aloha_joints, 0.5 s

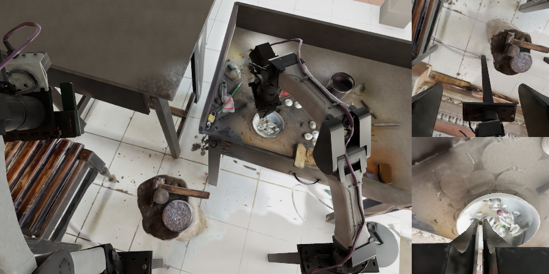R joints 20 139 122 -64 2 13, 445 -146 43, 16 3 -99, 12 -99 -1, 4. L joints 12 85 111 -87 6 9, 274 356 324, 49 0 -87, 3 -100 1, 87. Camera 17 58 839, 40 -2 -91, -4 -100 0
[0.214, 1.480, 1.940, -1.521, 0.102, 0.151, 1.00, 0.348, 2.421, 2.132, -1.123, 0.027, 0.222, 0.05]

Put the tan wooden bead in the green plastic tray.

[0.214, 1.480, 1.940, -1.521, 0.102, 0.151, 1.00, 0.315, 2.310, 2.025, -1.082, 0.017, 0.177, 0.01]
